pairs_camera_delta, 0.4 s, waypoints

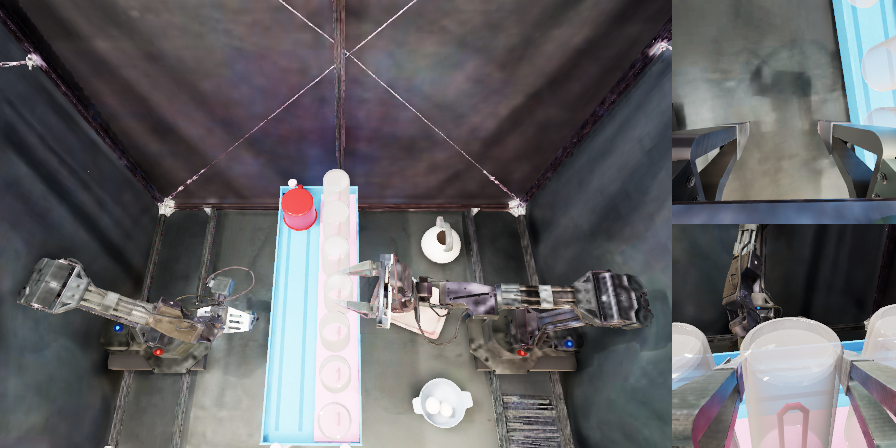R 11 134 851, -99 -6 8, 9 -90 42, 55. L -263 260 1132, 29 6 95, 95 5 -30, 62. Camera 1213, -1 -43 -90

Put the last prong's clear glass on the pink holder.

R: position x=+0 y=-4 z=+3 rotation rx=-0.1 ry=+0.6 rz=+0.4 grip=-13 | L: position x=+0 y=+0 z=+0
